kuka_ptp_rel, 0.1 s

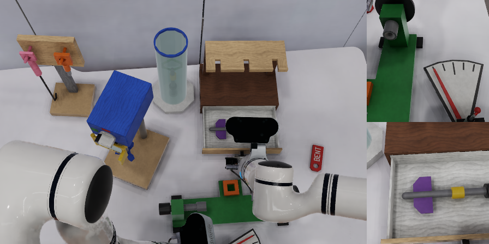R joints 54 101 30 78 32 -66 -93, 402 -130 30, 42 -4 -91, -9 -100 0, 18. L joints -104 -105 37 -102 -137 -34 209, 190 -27 52, 2 -52 -86, -100 -5 0, 30. Camera 133 33 914, 39 -4 -92, -9 -100 0

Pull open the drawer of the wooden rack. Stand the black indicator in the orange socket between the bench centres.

R: PTP_REL {A1 -0.05, A2 0.01, A3 0.16, A4 -0.01, A5 0.09, A6 0.17, A7 0.06}
R: GRIP(7.7)
L: GRIP(0.0)
